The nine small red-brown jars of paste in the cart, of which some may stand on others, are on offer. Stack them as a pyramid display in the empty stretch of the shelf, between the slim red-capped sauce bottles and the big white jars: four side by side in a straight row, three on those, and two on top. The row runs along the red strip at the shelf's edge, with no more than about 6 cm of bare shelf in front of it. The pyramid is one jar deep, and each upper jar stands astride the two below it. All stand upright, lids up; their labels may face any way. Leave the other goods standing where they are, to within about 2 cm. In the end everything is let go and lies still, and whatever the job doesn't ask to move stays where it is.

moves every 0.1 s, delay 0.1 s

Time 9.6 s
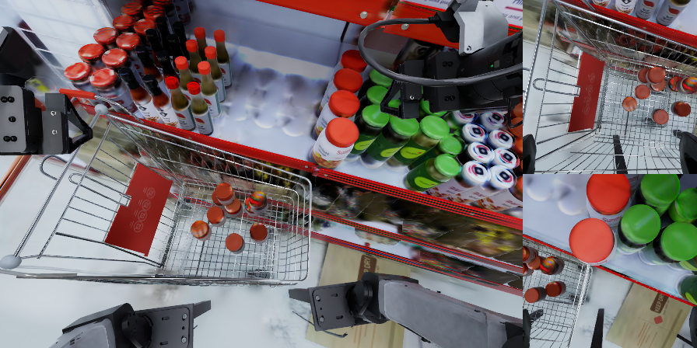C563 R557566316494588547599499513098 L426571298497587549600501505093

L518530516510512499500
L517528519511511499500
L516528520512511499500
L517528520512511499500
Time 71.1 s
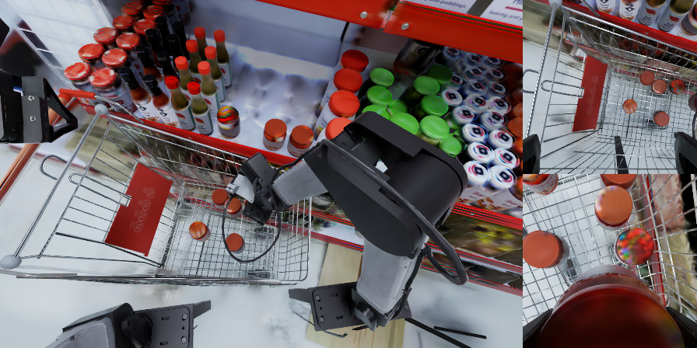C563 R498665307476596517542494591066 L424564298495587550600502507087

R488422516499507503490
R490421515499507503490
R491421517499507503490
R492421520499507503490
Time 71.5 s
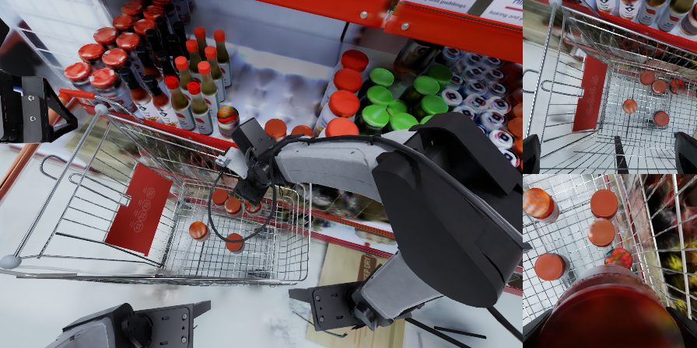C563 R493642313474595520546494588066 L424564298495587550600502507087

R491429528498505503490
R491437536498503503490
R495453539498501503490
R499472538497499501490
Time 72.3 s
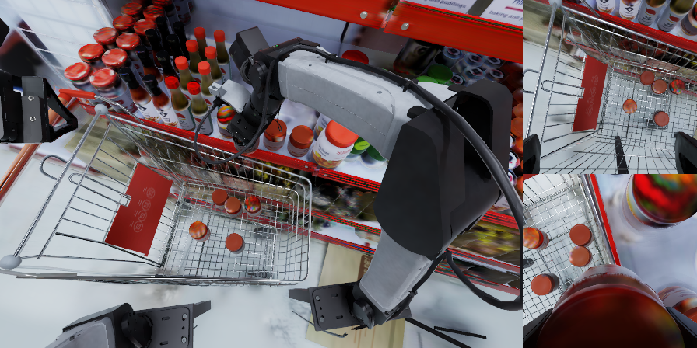C563 R490617337473594519551497586066 L424564298495587550600502507087

R496488519502496503490
R496491516502496503490
R496493513501497503490
R495494516502497503490
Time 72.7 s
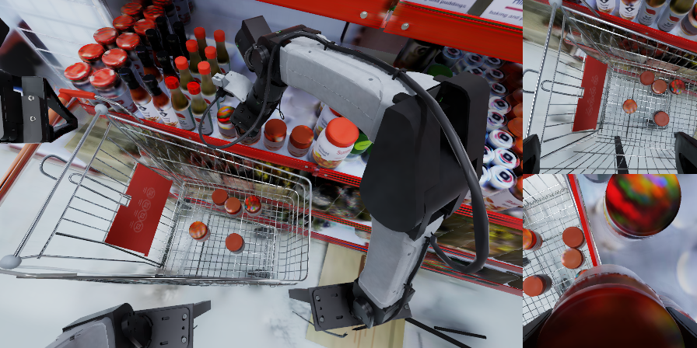C563 R491617342472594518549498587066 L424564298495587550600502507087

R495494517502498504490
R495492514503498504490
R494493512503498504490
R494493511503499504490
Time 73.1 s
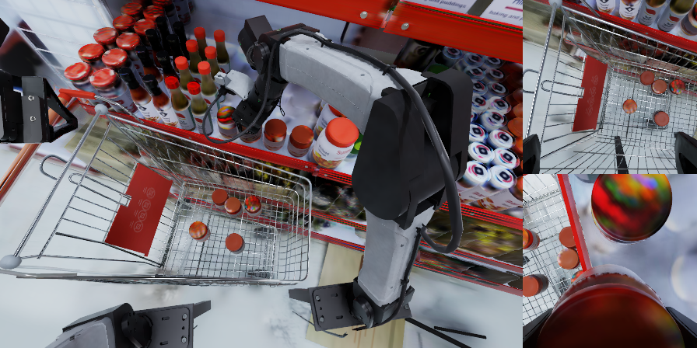C563 R492619345472595517548498588066 L424564298495587550600502507087

R493494513503499504490
R493494513504499504490
R493492512504499504490
R493489510504499504490
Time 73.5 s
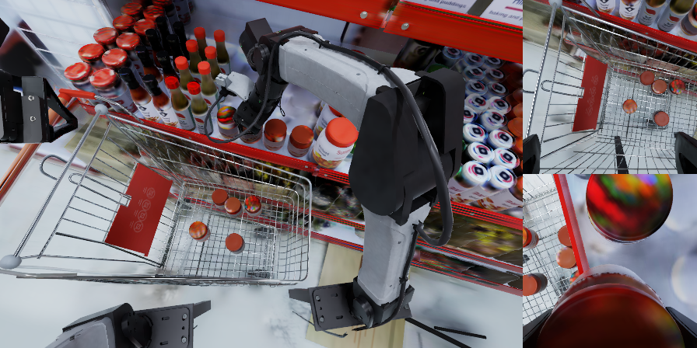C563 R492621346472595516547499588066 L424564298495587550600502507087

R492488510504499504490
R492488510504499504490
R492488510504500504490
R493489509504500504490
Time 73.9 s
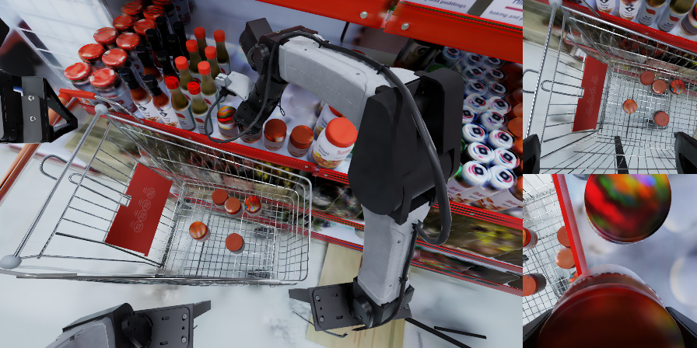C563 R492621346472595516547499588066 L424564298495587550600502507087

R493489509504500504490
R493489509504500504490
R493489509504500504490
R493489509504500504490
R493489508503500504490
R495491507503500503490
R497495504
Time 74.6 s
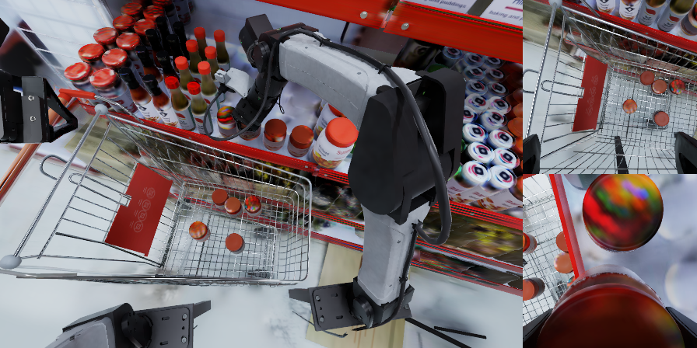C563 R491619348470594518547497588066 L424564298495587550600502507087

R499498501
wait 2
R501508498498500500490
R504517496496500499490
R504523497496500499490
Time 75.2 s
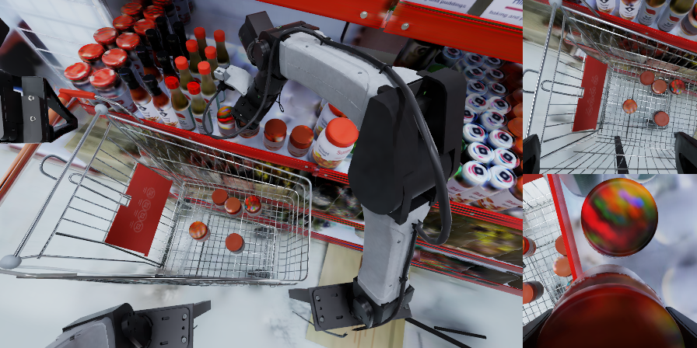C563 R491618349469593519547497588066 L424564298495587550600502507087

R506528499496500498490
R506532501496500498490
R505531503497499498490
R505531504
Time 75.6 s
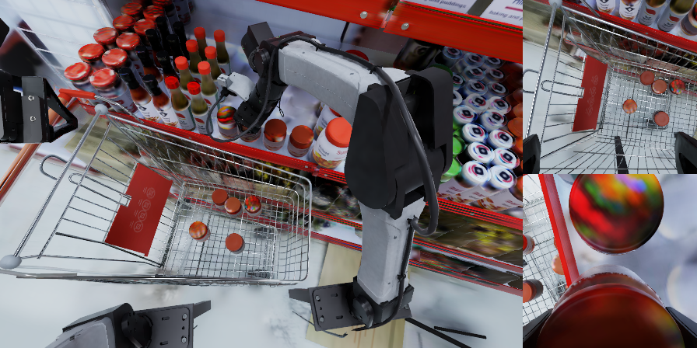C563 R492624349470594517547499588066 L424564298495587550600502507087

R505530505
R504528504
R504527504
R503523502
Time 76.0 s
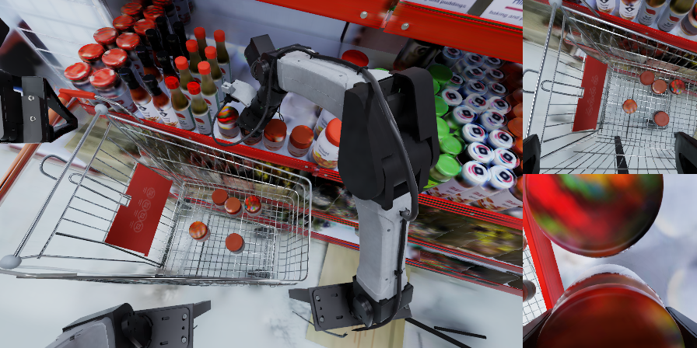C563 R493632352471594516547499588066 L424564298495587550600502507087

R502519501
R502514498
R502513496
R503511492497500498527
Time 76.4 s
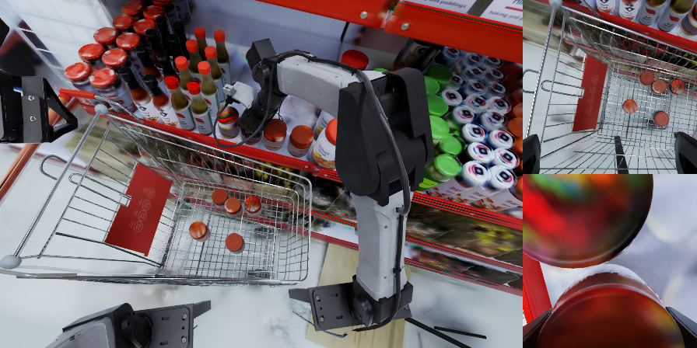C563 R493635354470594518547498588066 L424564298495587550600502507087

R503509490496501497527
R504509490496501497522
R505510488495500496500
R509501487495501496500
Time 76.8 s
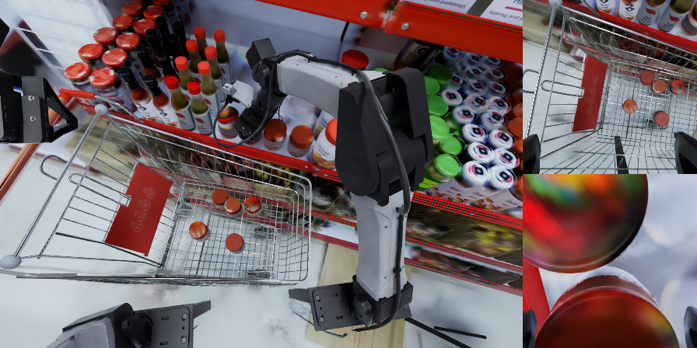C563 R493634355470593519547498588091 L424564298495587550600502507087

R513492486494501495500
R515480482495503495500
R515467480496504495500
R514466468497506496500
R511470457498507496500
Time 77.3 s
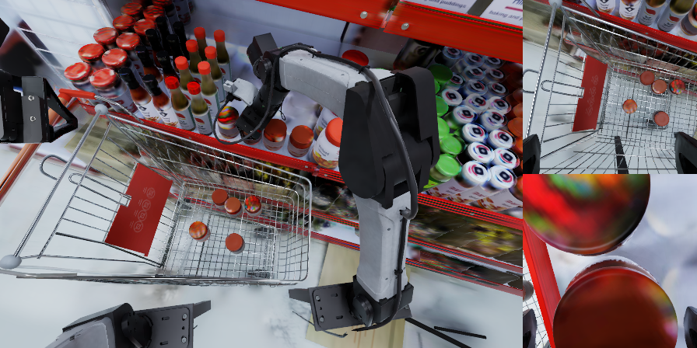C563 R494629353471594517548499588091 L424564298495587550600502507087

R510484461497506496500
R506498457498508496492
R502507455500510497492
R504510455500510497495
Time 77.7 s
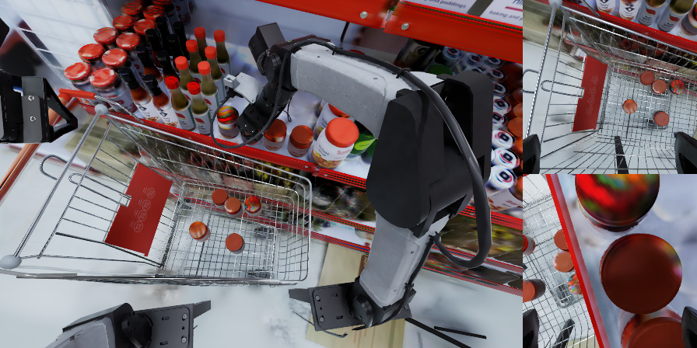C563 R495621345470593521552498586088 L424564298495587550600502507087

R502509460503510499500
R501511467506511501500
R503519462506512500500
R503516473504510499500
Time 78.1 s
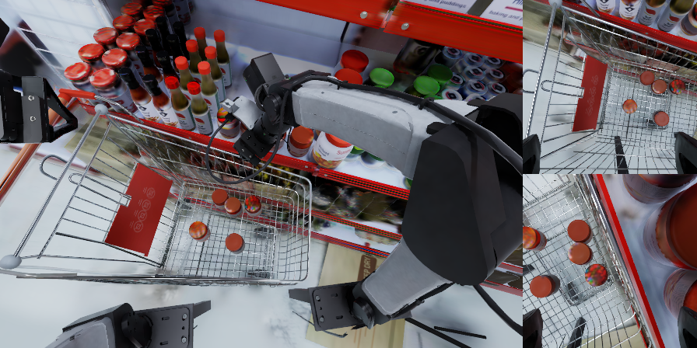C563 R495624331471593523557497582084 L424564298495587550600502507087

R503518478505510500500
R506523482506511501500
R510533473505511500500
R506525478504508499500
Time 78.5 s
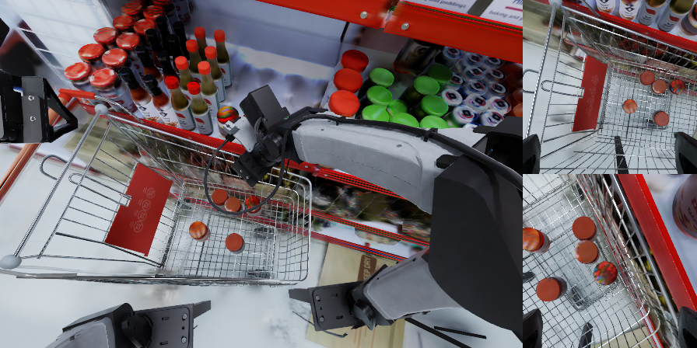C563 R495632320472592528564496577084 L424564298495587550600502507087

R506526486505508499500
R508528491506508500500
R512538486504508499500
R512534486503507498500
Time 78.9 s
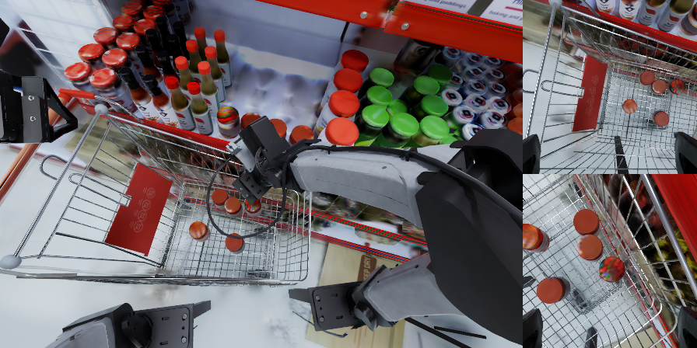C563 R496641314472591532567495574084 L424564298495587550600502507087

R511536489503506498500
R512542490503506498500
R516550487503507497500
R515542487502506496500
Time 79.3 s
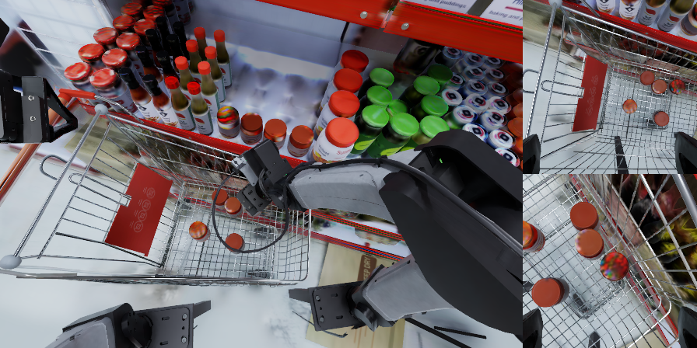C563 R498651311472590535570494571084 L424564298495587550600502507087

R514539491504506498500
R513538496505506499500
R516546494505506499500
R516539494503505498500
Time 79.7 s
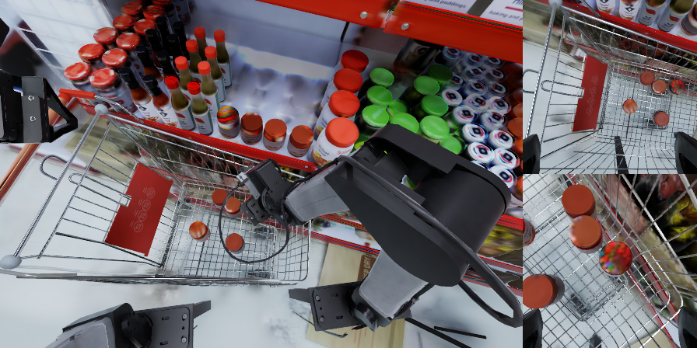C563 R501664308473589537572493569084 L424564298495587550600502507087

R516536497504505499500
R514534502506506500500
R518542500505507499500
R519533497503506498500
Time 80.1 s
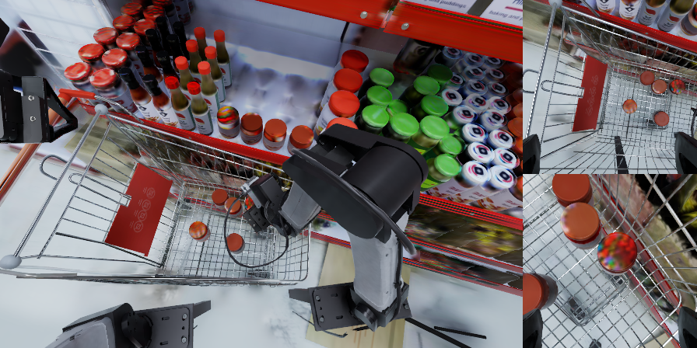C563 R502676307473588539573493568084 L424564298495587550600502507087

R514530505505506499500
R507530513507505501500
R506534513507505501500
R509536509505504500500
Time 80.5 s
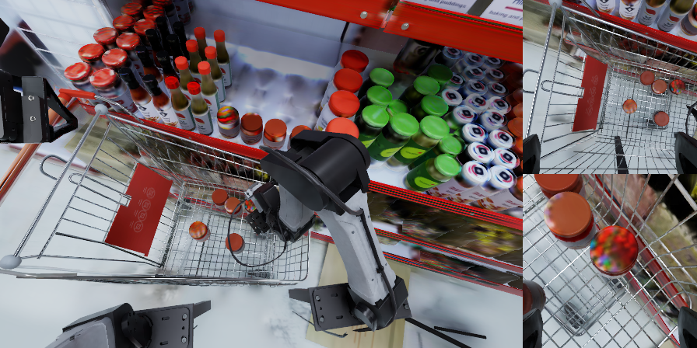C563 R503687309472586542575492565084 L424564298495587550600502507087

R509530506504503499500
R509527504504503498500
R510519499502502497500
R512518496501502497500
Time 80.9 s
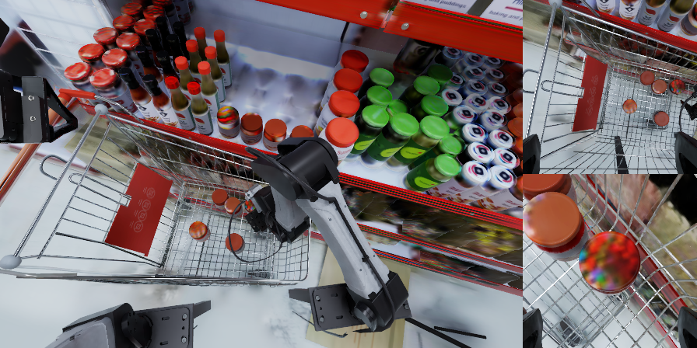C563 R502696313470584546577492564084 L424564298495587550600502507087

R513517495500502496500
R513519495500501496500
R514518493499501495500
R514516492498501495500
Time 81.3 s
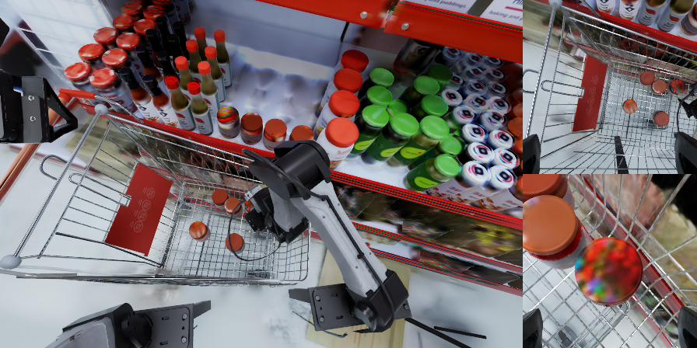C563 R501700315469582548577492563084 L424564298495587550600502507087

R513515491498501495500
R512516491498501495500
R513517490498501495500
R514515489497501495500
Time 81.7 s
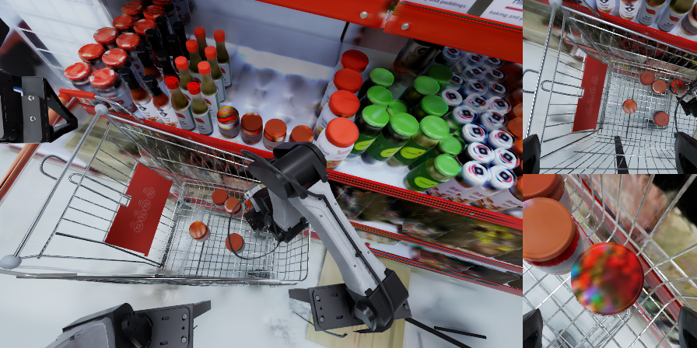C563 R500702317468581549577492563084 L424564298495587550600502507087

R514512488497501495500
R515510487497501495500
R515510487497501494500
R516510487497501494500
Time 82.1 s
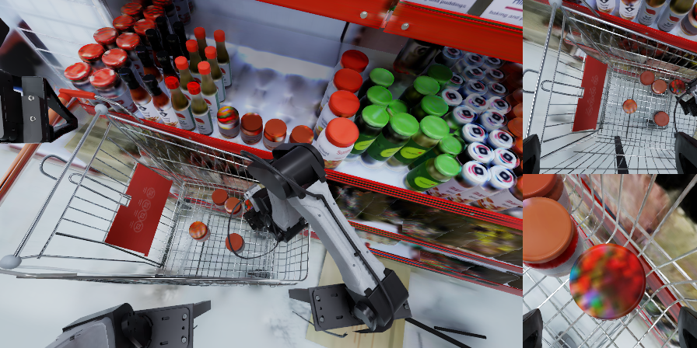C563 R500703317468581549577492563084 L424564298495587550600502507087

R516510487497501494500
R516510486497501494500
R516510486497501494500
R516510486497501494500
R516510486497501494500
R516510486497501495500
R513509488497501495500
R511506491498501496500
R507503496499501497500
R507503496499501497500
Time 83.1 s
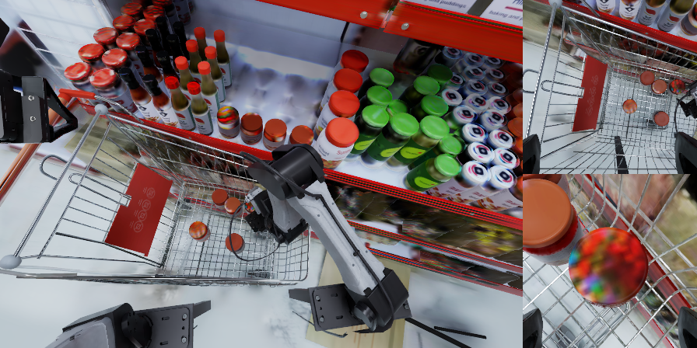C563 R502705315470582548577492563084 L424564298495587550600502507087

R507503496499501497500
R507503496499501497500
R507503496499501497500
R507503496
R506503496
R504502497
R503502498
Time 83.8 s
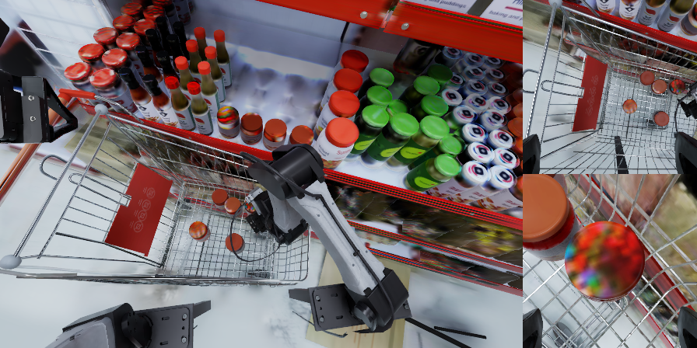C563 R503705315471583548577490563084 L424564298495587550600502507087

R501501499
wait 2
R495502502500499502500
R489503506500498504500
R487507509500497504500
R484508511501497505500
